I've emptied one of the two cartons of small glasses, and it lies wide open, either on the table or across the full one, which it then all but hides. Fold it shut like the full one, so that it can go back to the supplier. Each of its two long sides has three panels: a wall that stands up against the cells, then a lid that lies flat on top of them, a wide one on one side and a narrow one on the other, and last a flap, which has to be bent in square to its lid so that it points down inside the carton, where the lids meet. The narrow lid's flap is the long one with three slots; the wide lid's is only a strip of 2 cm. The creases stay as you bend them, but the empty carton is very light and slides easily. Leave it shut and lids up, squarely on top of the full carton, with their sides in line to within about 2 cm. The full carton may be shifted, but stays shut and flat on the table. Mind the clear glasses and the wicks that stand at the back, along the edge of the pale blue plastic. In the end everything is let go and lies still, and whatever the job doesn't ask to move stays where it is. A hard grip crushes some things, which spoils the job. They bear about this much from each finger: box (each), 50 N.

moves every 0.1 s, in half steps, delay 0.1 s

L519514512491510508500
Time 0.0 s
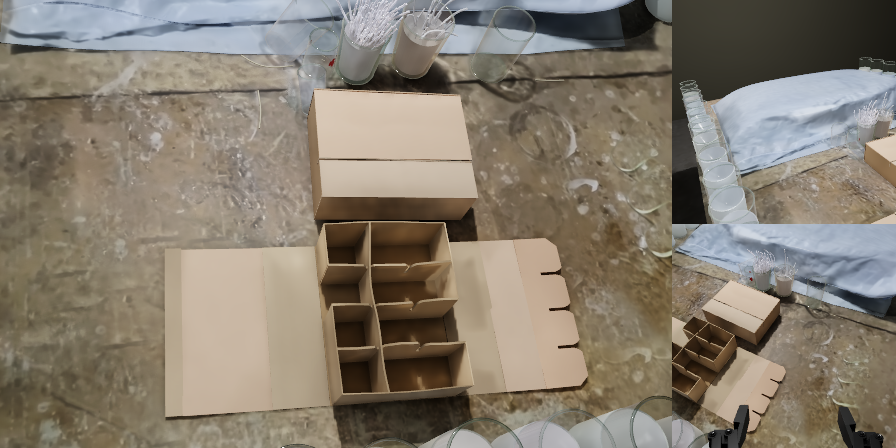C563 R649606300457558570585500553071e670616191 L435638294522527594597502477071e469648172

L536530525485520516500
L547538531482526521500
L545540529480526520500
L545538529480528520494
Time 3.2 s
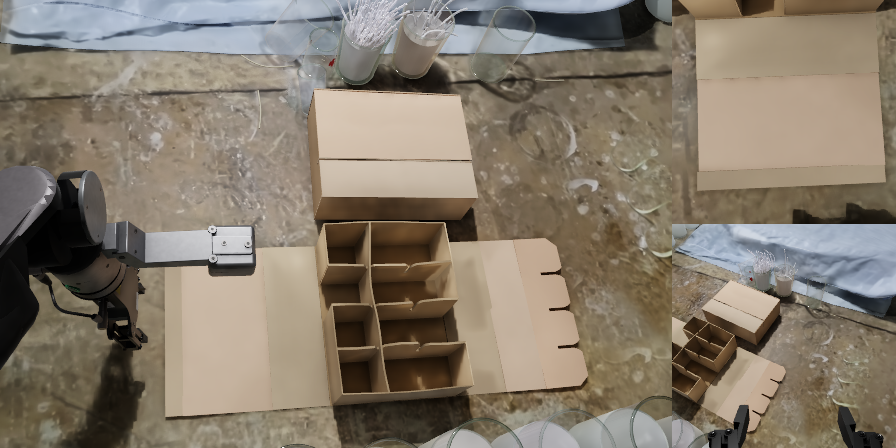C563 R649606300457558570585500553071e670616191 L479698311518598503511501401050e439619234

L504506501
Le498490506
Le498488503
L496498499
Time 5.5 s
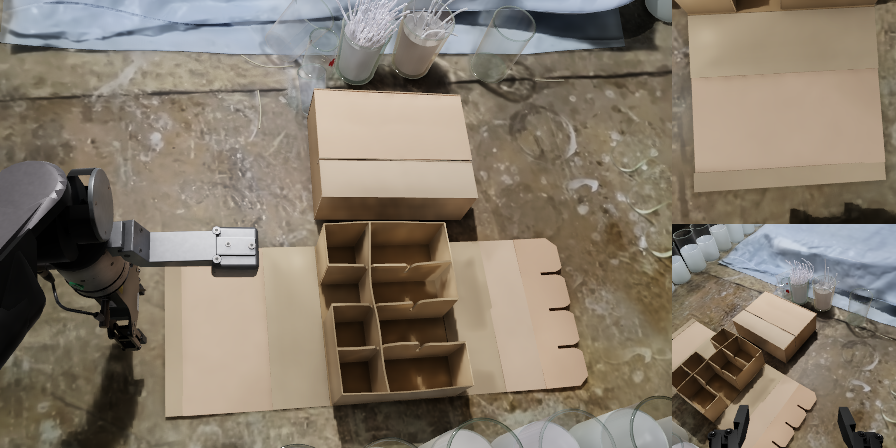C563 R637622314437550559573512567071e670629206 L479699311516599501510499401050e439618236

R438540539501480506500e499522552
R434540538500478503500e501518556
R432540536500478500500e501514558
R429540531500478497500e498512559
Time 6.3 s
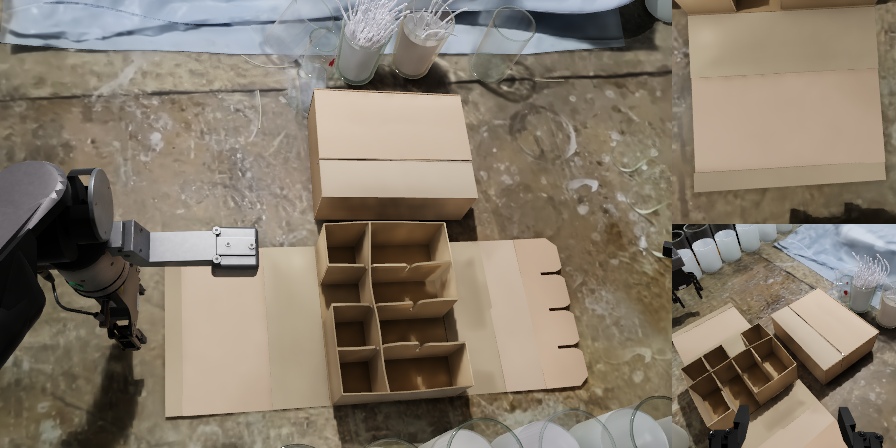C563 R610641326423553537550511586071e670634227 L479699311516599501510499401050e439618236

R436550515500476487500e498490559
R443550512502476484500e499486557
R450552510502476481500e499484554
R457554507502476481500e499480554
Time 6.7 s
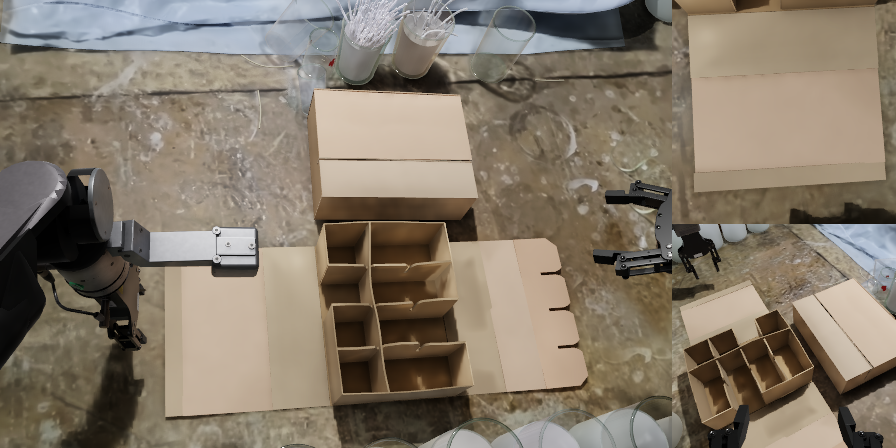C563 R597652329424560524535507593071e670632238 L479699311516599501510499401050e439618236

R466554505503478480500e500476550
R479556504503480477500e499474544
R490558503501480476500e500472543
R499558502501482476500e500470540
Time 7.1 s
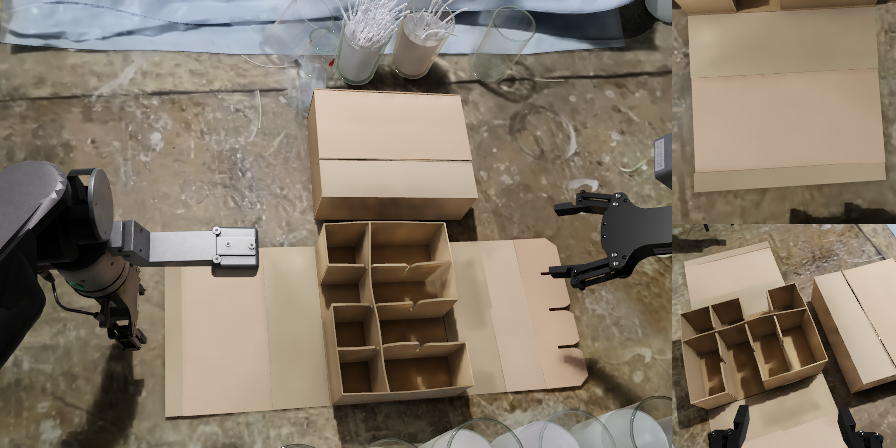C563 R591664329431571513521502598071e669628247 L479699311516599501510499401050e439618236

R510556503502482474500e502470534
R520554503502484474500e501468531
R529550502502486474500e502468527
R539548502502486474500e503468522
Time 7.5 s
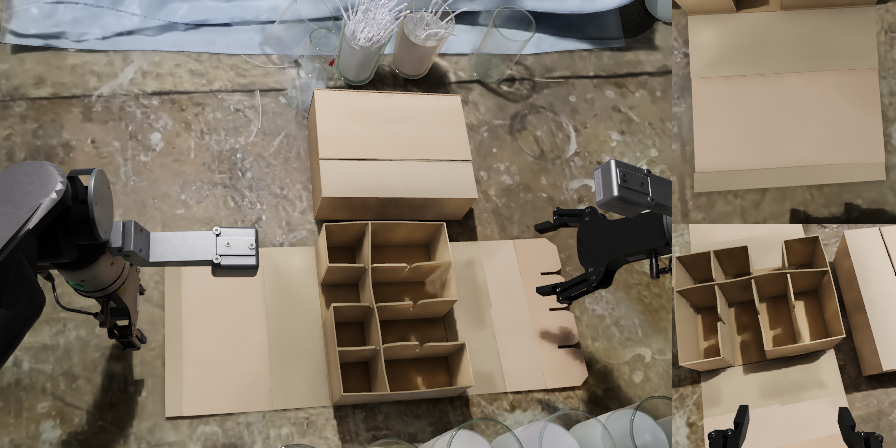C563 R593676328444582506508499600071e669622254 L479699311516599501510499401050e439618236

R546546502501488476500e503468520
R552544504501490476500e504468515
R555540504503490477500e505470514
R558534503501492478500e504472511
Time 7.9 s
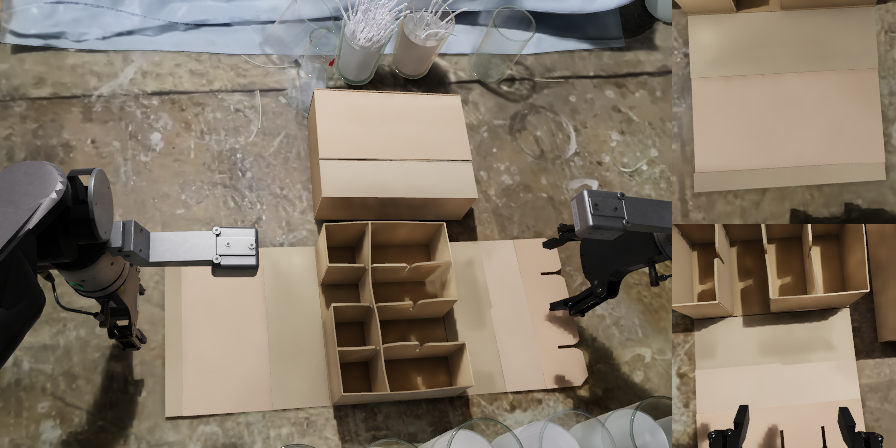C563 R602686328458591502499498600071e670616258 L479699311516599501510499401050e439618236

R562530501501492478500e504474508
R559526502500494480500e504476508
R557524501499494482500e504478505
R554520501500496483500e504480505
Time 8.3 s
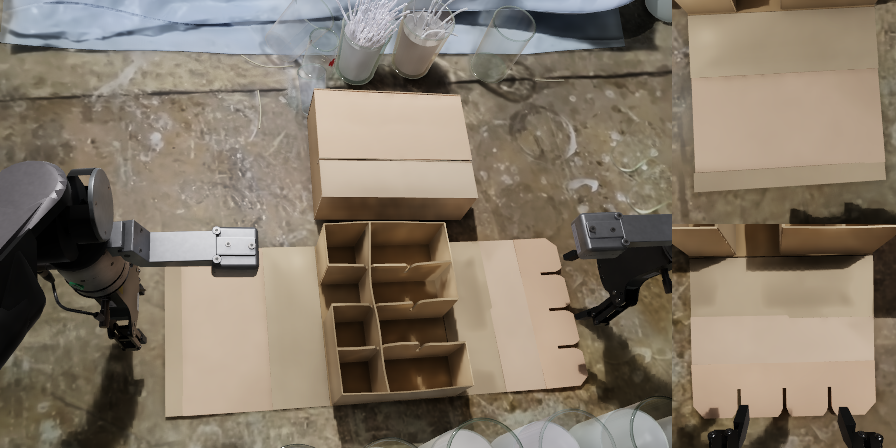C563 R613693328472596500493498600071e671612260 L479699311516599501510499401050e439618236

R551516499501496486500e504480501
R546512499500496487500e504484501
R540508500500498490500e502488501
R532506501500500493500e502490501
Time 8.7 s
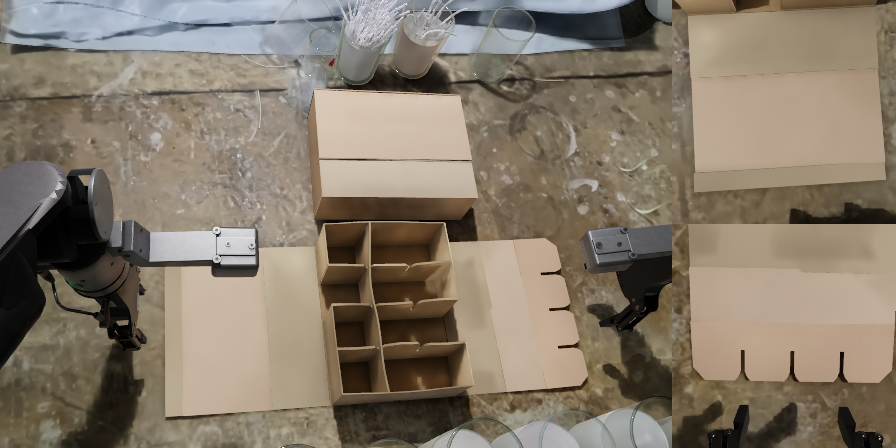C563 R622697327481598499490499599071e671608260 L479699311516599501510499401050e439618236

R524506501499500494500e502492501
R516502502e500496503
R506500502e500498500
hold
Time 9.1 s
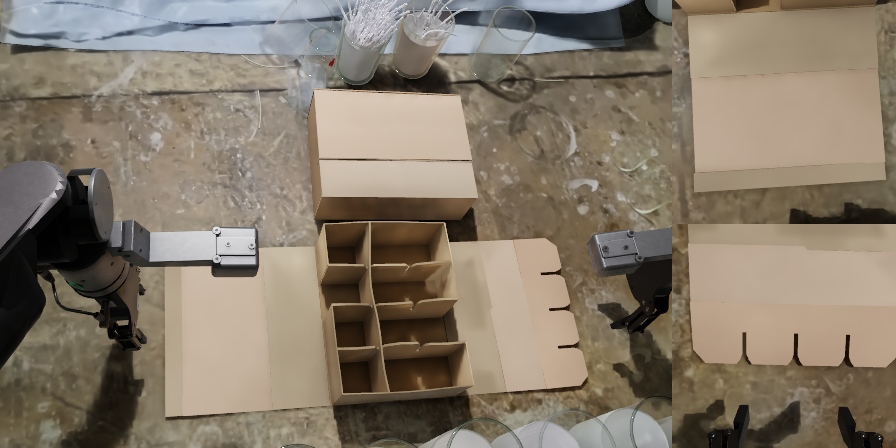C563 R626697327484599498489500599071e671607260 L479699311516599501510499401050e439618236

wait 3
R502512501500500497490 L502512501500500503495
R499522502501500496490 L504522501500500503495
R494526501501500496494 L508528499
R495518496 L504522498e502490511
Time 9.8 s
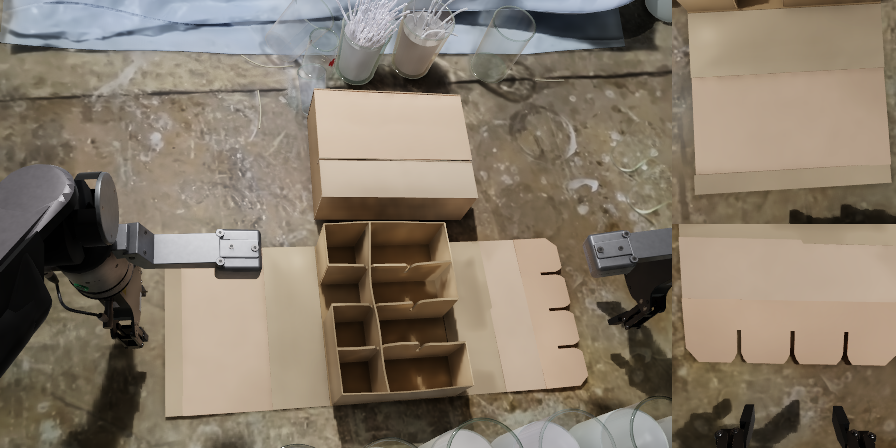C563 R626700328486599499490499599062e671608261 L479701312515599502510500401046e440618236

R495518496498498499490 L504520498499500502500e500486513
R497520498500498497490 L499516502499500504500
R497522498500500497493 L500518500
R497520498 L504518501500500503500
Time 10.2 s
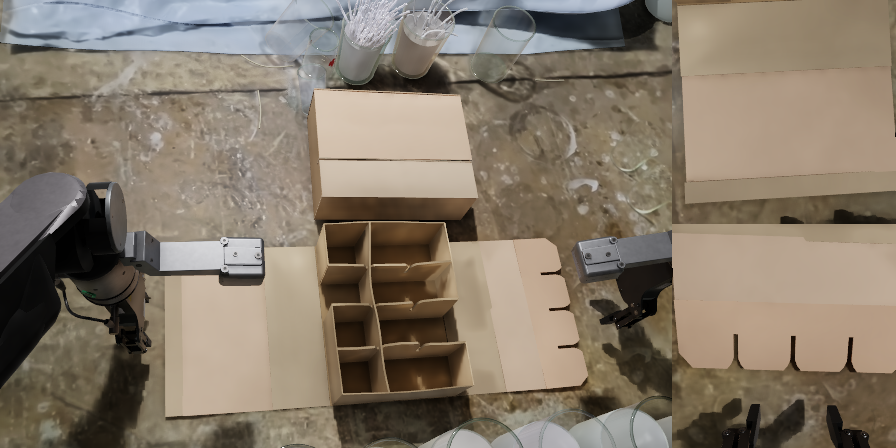C563 R626703328488599499489499599052e670609262 L480705312514599501510500401046e440617238

R497518498e496494509 L503516500
R498516496500500497491e496492509 L504516498e503490512
R499510502500498497491 L501516498499500502500e502486514
R495508504501498498494 L497512500
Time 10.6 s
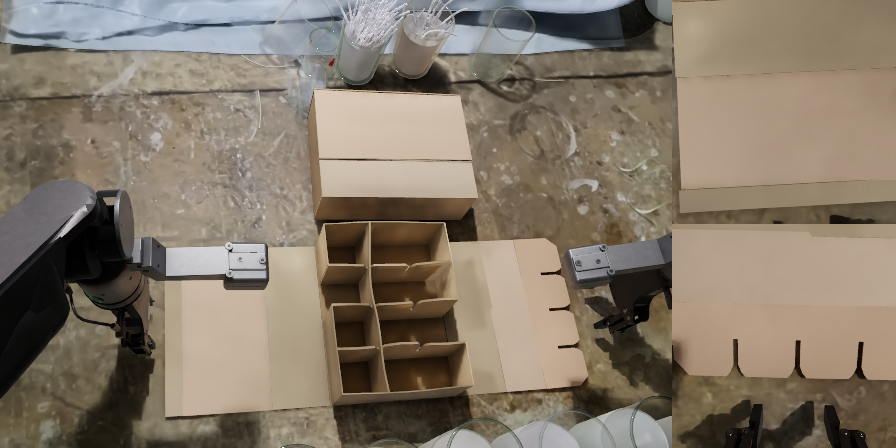C563 R626706327489599499489500599046e669608264 L481708312513599501511500401046e441617239

R496510502 L502510501
R496510499 L504510501
R497512498 L504510498499500502500
R498512496 L504512498
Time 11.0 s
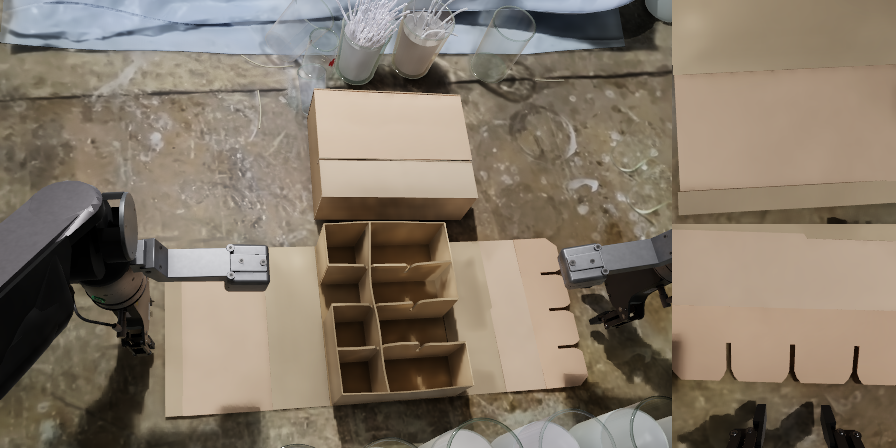C563 R625707328490599500489499599043e668609264 L481709312512599502511500401046e441616240

R498510496 L503510500
R497510498 L501510498e503490510
R500508497 L501508498e500488510
R498508496 L497504500
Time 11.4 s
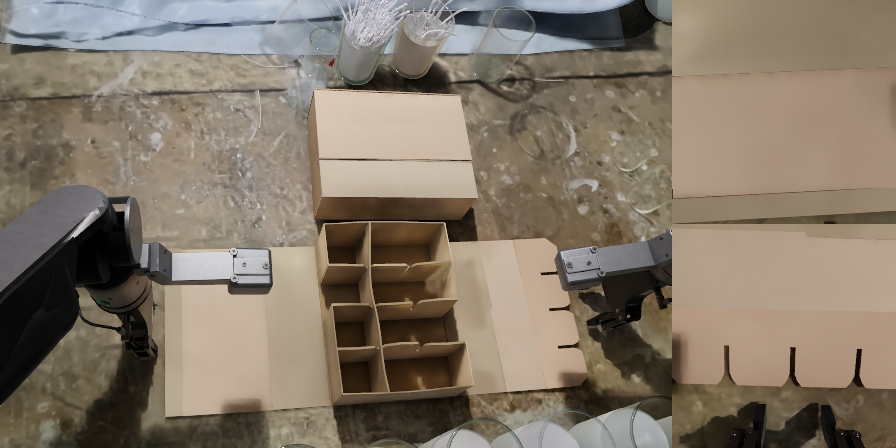C563 R625709328490599500489499599043e668609265 L481711312512599501511500401046e441616241

R498508496 L500504503
R498510496e497494508 L502508501
R498510499e496494509 L503508500
R499506502 L502510497
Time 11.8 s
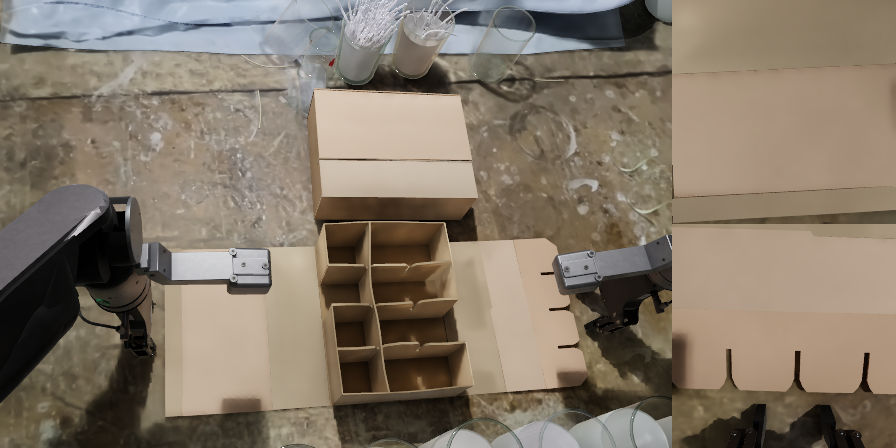C563 R625711327490599499489500599043e668609265 L481711312511599501511500401046e442615242

R496504502 L504510498
R496506499 L504510498
R497508500 L504510498
R498506499 L502510497e502494507
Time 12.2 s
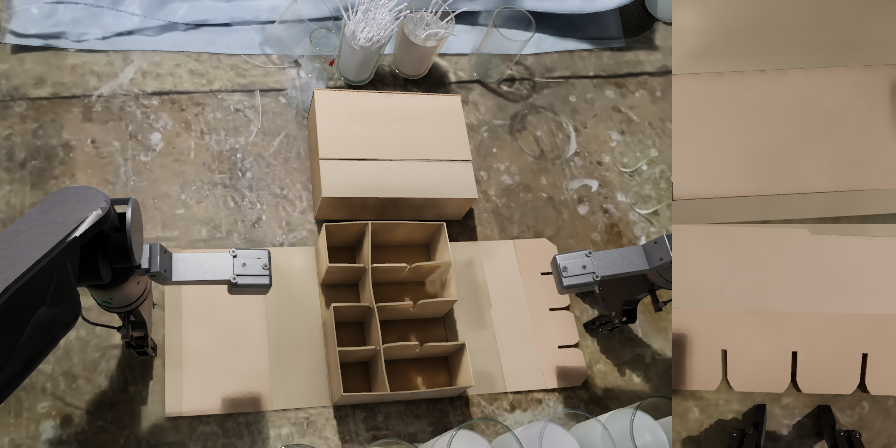C563 R625711328490599500489499599043e667609266 L481712312512599502511500401046e442616242

R498504496 L501510496e502494507
R498504496 L499510494
R498504496 L500510493
R498502496 L500510493
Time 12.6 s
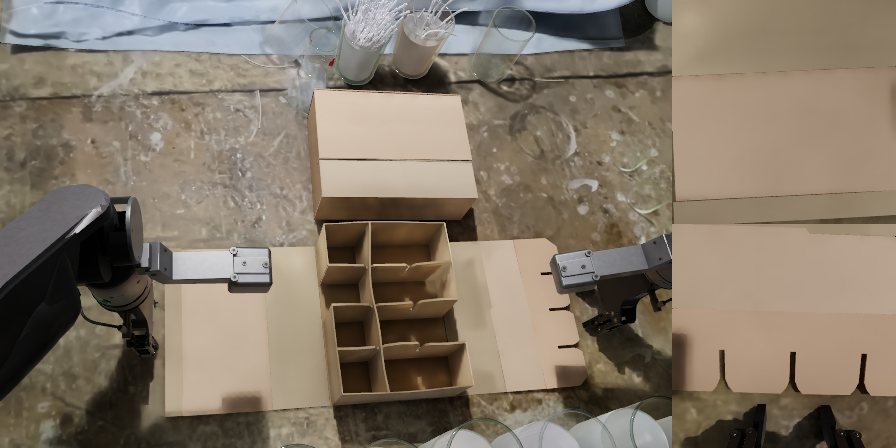C563 R625712328490599500489499599043e667609266 L481712313512599502511500401046e442615243

L500510493
L500510493
L500510493
L500510493
L500510493
L500510493
L500510493
L500510493
R498500499 L502508494
R496500499 L505506494
R496500499 L505504494
R494498501 L506502495
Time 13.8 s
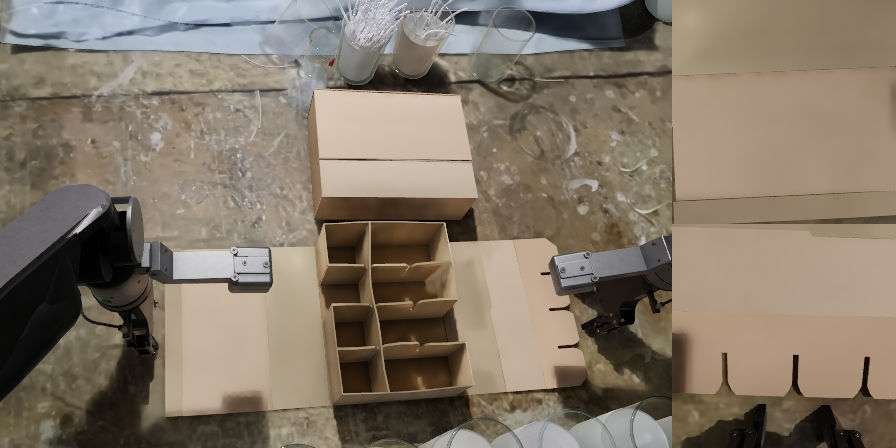C563 R624712328490599499489500599043e667609266 L481712313512599502511500401046e442615243

R493498500 L509502494
R494498501 L508500496
R494498501 L507502498
R493498502 L507502498
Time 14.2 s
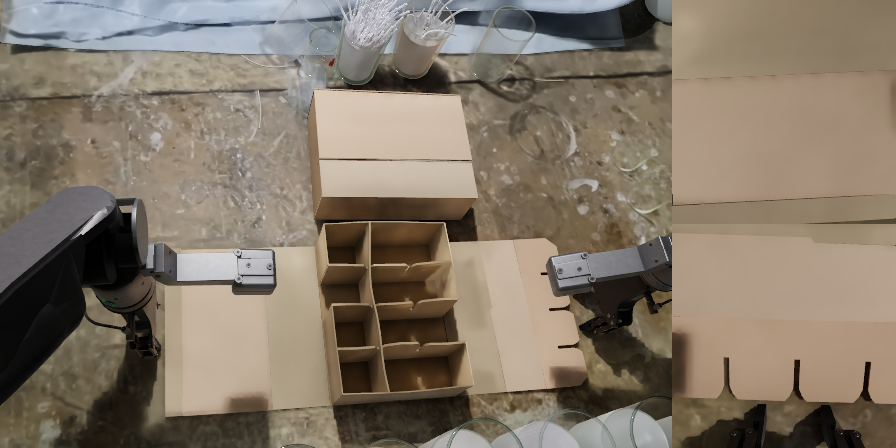C563 R624712327490599499489500599043e667609266 L482712312512599501511500401046e442615243

R493498502 L508502499
R493498502 L508502499
R492498501 L508502499
R490498503 L508502499e503492510
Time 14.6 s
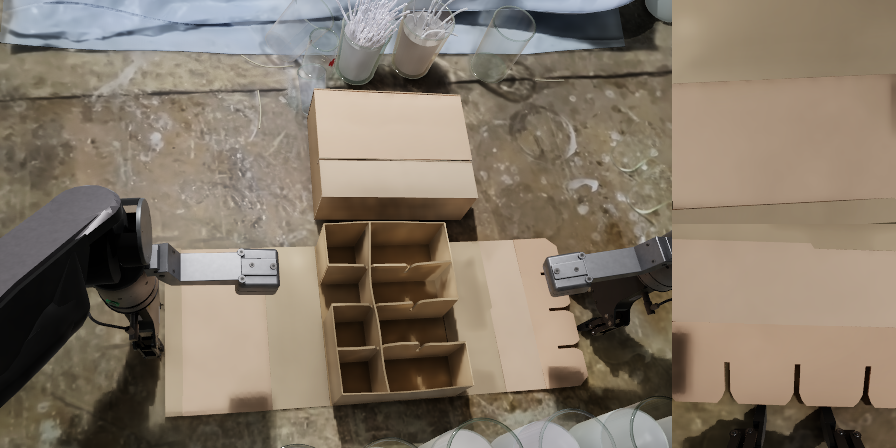C563 R623712327490599499489500599043e667610266 L483712312512599501511500401046e442615244

R495498504 L508502499e501492508
R498498503 L504502498
R498498503
R498498503
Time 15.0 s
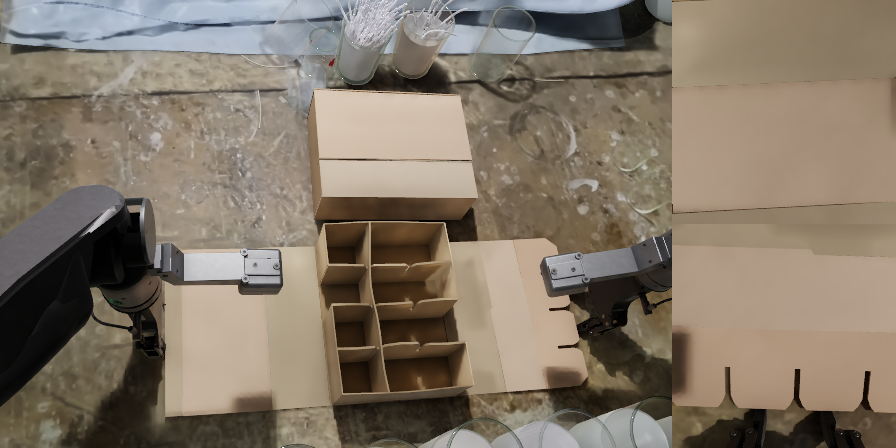C563 R622712327490599499489500599043e667610267 L484712312512599501511500401046e442614245

R499498504
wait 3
L503498500
R500496500 L503496500
R500494500 L504494501
R500492500 L504490501
R500490500 L508486503
R497490500 L510486503
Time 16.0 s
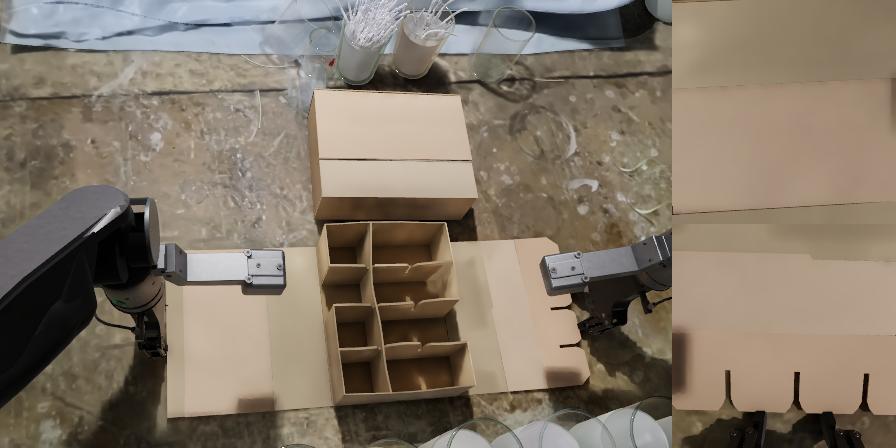C563 R622711327490600499489500599043e667609267 L485711312511599501511500401046e443613245

R497492500 L510488503
R497492500 L510488503
R497494500 L509490504
R497494500 L510492503
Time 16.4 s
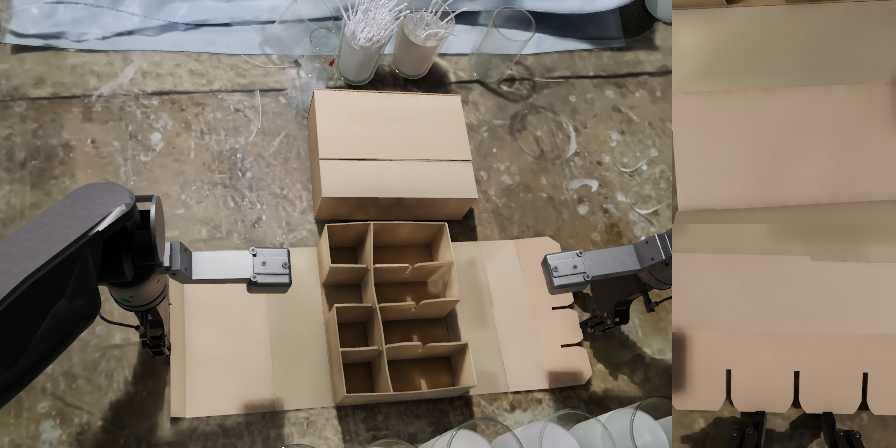C563 R622710327490600499489500599043e667609266 L486710312511599501511500401046e443613245

R497496500 L512494504
R497496500 L515496504
L512496504
L515496504e503492510
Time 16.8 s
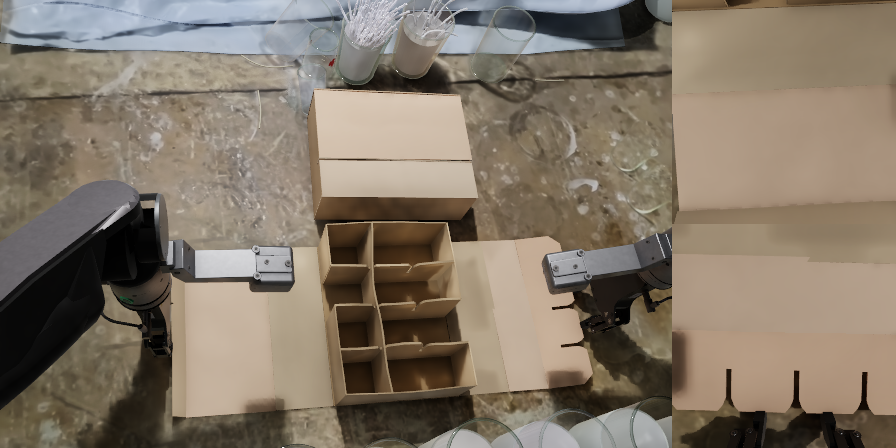C563 R622710327490600499489500599043e667609266 L486710312510599501512499401046e443613245

L518496503e503490510
L518496503
L516496502
Re498490506 L518494503
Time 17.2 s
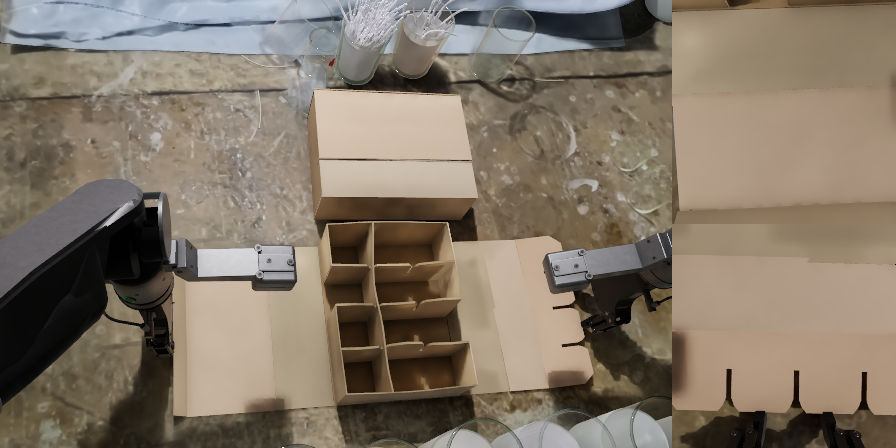C563 R622710327490600499489500599043e667609266 L486710312510600501512499401046e443612246

Re498490506 L518492503
L519490504
L519490502
L516490502
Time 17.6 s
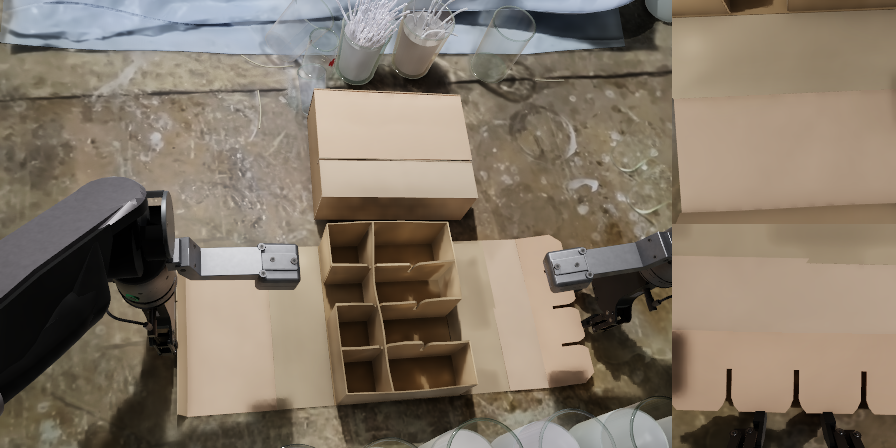C563 R622709328490599499489500599043e667608267 L488709313511599501511499401046e443611247

L505494504
R503504500 L502494504
R503502500 L502494504
L502496504
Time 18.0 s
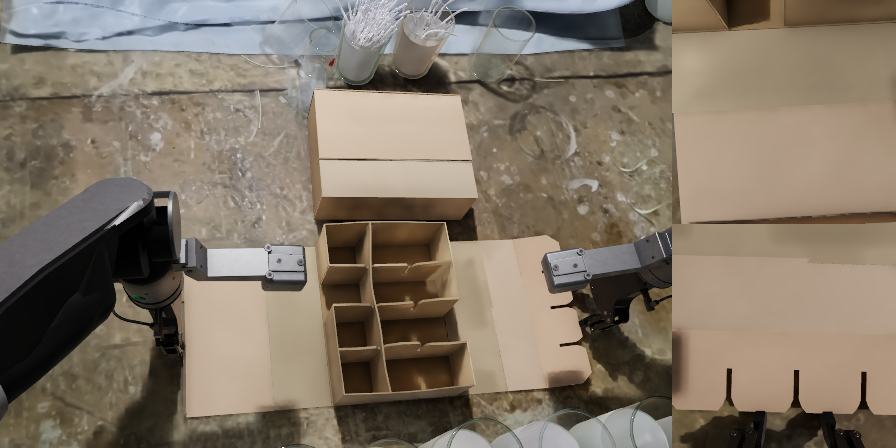C563 R621709327490599499489500599043e667608267 L489708312511599501511499401046e443611247

L502496504
L502496504
L502496504
L503496502
hold
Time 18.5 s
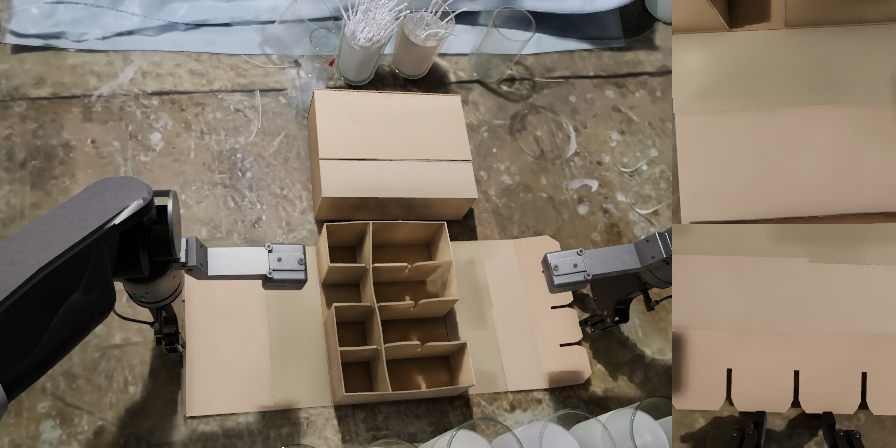C563 R621709327490599499489500599043e667608267 L489708313511599501511500401046e443611247

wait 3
L497506500
L494514498
R496490499 L494520498
R493478500 L494524498
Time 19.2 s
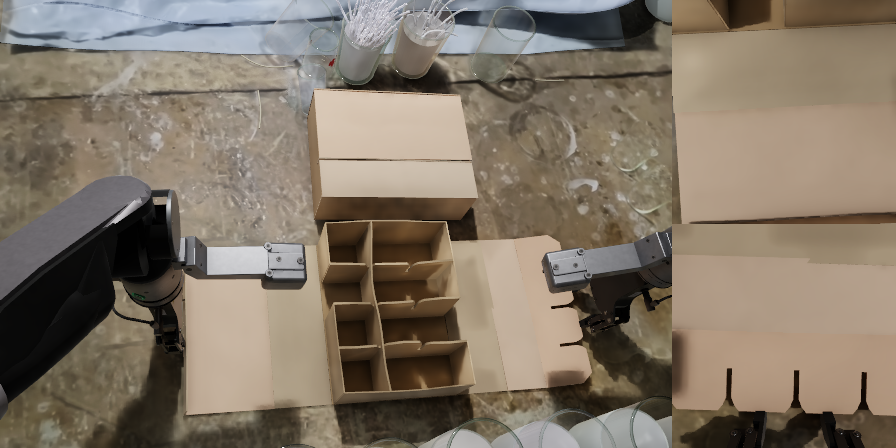C563 R621709327490599499489500599043e667607267 L489709313512599501511500401046e443612247

R488472499 L497522498
R486472499 L499518494
R481474498 L499512494
R478476499 L501508496
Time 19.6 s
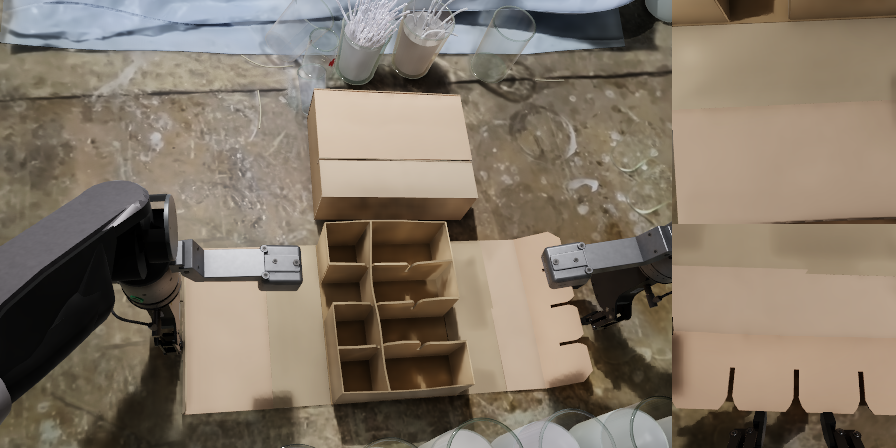C563 R619705327490600499489500599043e667606267 L489711314512599502511500401046e444613247

R478478499 L501508496
R476480499 L501506496
R472482497 L499506494
R470484497 L501506496
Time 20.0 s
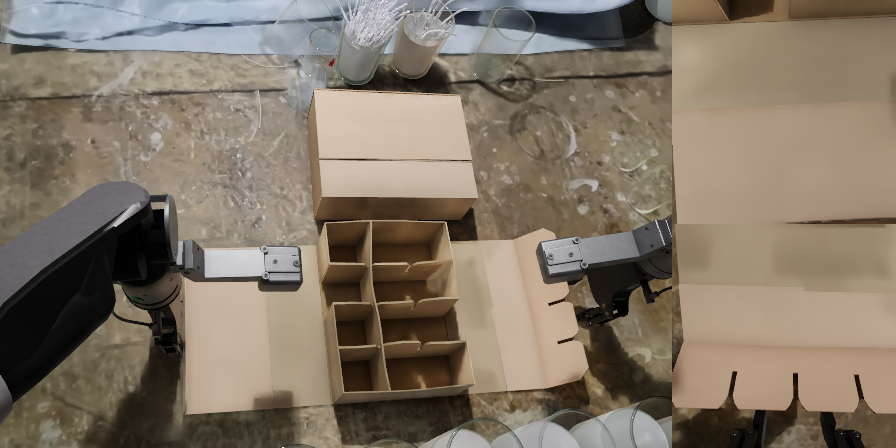C563 R615701327490600499489500599043e667605268 L489712313512599501511500401046e444613247

R471486498e492488514 L500504497
R471488498e491488516
R476492499
R474494498
